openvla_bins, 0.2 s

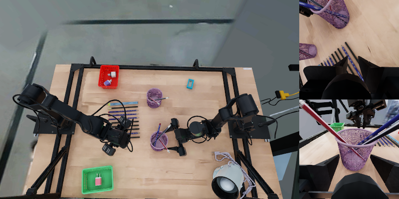R 76 208 988, -92 29 25, -18 -90 39, 76. L -124 187 974, 41 28 87, -50 86 -4, 25. Camera 1036, 2 -40 -92

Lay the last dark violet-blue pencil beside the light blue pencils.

128 128 128 128 128 128 119 143 124 120 146 139 158 81
